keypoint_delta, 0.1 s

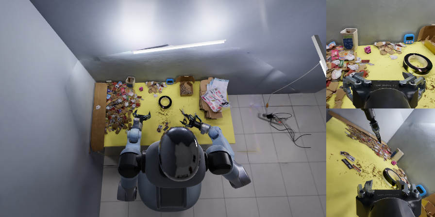R 157 1325 387, -82 29 49, 24 -61 76, 66. L -163 1297 446, 12 55 82, 99 -1 -15, 103. Camera 1408, 0 94 33, 100 0 0

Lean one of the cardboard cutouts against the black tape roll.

R488504497505504500486492482
